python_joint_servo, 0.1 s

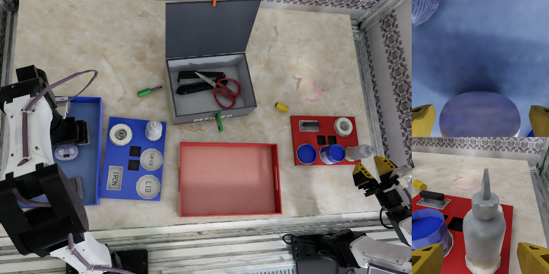R joints -67 89 18 17 -76 -53, 235 -446 80, 95 24 -21, 25 -97 1, 59. L joints 21 116 85 -68 -1 12, 318 414 43, -17 -2 -98, 11 -99 0, 76. Camera 153 202 860, 20 -19 -96, -5 -98 19
right.servo_j([-1.178, 1.545, 0.319, 0.292, -1.332, -0.928])
right.gripper.move(0.059)
left.servo_j([0.362, 2.026, 1.484, -1.195, -0.021, 0.205])
left.gripper.move(0.076)

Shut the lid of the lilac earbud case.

right.gripper.move(0.060)
left.gripper.move(0.046)
